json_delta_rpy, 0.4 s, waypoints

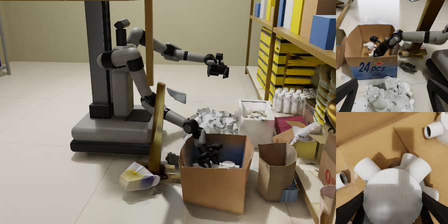R 534 -380 66, 53 -34 -78, -55 -83 -1, 63. L 538 105 426, -22 -94 -27, -97 22 4, 88. Camera 462 -1811 885, -11 93 -34, 99 11 0

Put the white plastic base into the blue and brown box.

{"right": {"position": {"x": 1.6, "y": -6.6, "z": 2.6}, "rotation": {"roll": -0.7, "pitch": -0.3, "yaw": -0.2}, "grip": 0.88}, "left": {"position": {"x": 0.0, "y": 0.0, "z": -0.1}, "rotation": {"roll": 0.0, "pitch": 0.0, "yaw": 0.1}, "grip": 1.00}}
